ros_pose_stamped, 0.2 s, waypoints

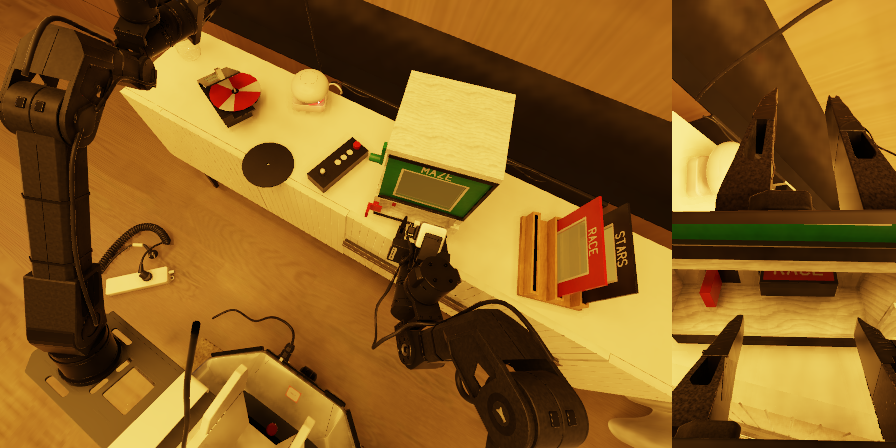R 472 -54 331, 92 24 -32, 25 -97 0, 66. L 595 511 522, 99 -4 -12, 9 -48 87, 27. Camera 183 -33 919, 32 21 -92, 54 -84 0
right_pose: {position: {x: 0.4715, y: -0.0542, z: 0.3311}, orientation: {x: -0.806, y: -0.103, z: -0.579, w: 0.073}}
right_gripper: {position: 0.0656}
left_pose: {position: {x: 0.5950, y: 0.5110, z: 0.5217}, orientation: {x: 0.650, y: 0.372, z: 0.563, w: 0.350}}
left_gripper: {position: 0.0274}

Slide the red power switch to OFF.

right_pose: {position: {x: 0.4716, y: -0.0543, z: 0.3311}, orientation: {x: -0.806, y: -0.103, z: -0.578, w: 0.073}}
left_pose: {position: {x: 0.5848, y: 0.4887, z: 0.5197}, orientation: {x: 0.621, y: 0.439, z: 0.563, w: 0.323}}
left_gripper: {position: 0.0262}
